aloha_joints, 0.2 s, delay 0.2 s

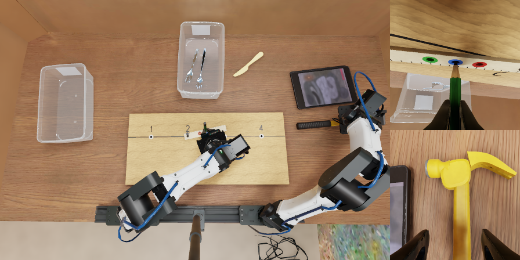R joints -37 117 81 -25 14 47, 358 -583 64, 20 -47 -86, -98 -9 -18, 49. L joints -57 114 75 -37 -43 106, 314 -28 76, 66 23 -72, -35 94 -3, 10. Camera 145 0 919, 20 2 -98, 0 -100 -2
[-0.998, 1.993, 1.309, -0.638, -0.757, 1.851, 0.10, -0.638, 2.050, 1.405, -0.435, 0.253, 0.812, 0.53]

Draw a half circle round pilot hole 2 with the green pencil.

[-1.013, 1.972, 1.310, -0.659, -0.833, 1.854, 0.00, -0.638, 2.050, 1.405, -0.435, 0.253, 0.812, 0.54]
